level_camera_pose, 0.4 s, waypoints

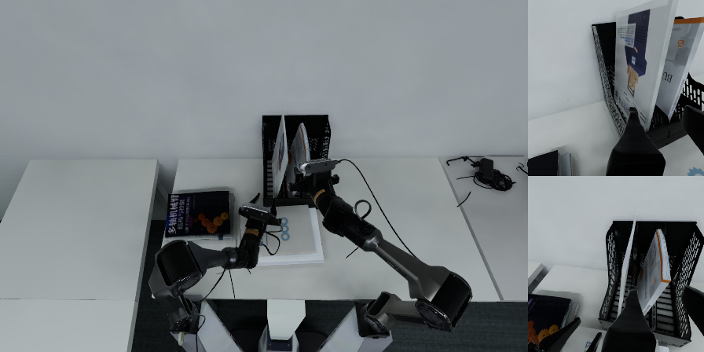R 106 697 479, -24 41 88, 97 10 22, 50. L -16 841 461, 26 12 96, 96 10 -27, 49. Camera 1021, -2 83 55, 100 3 0
R527674370476541588597510522050 L496710365526512596596510473049

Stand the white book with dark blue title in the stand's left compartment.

done
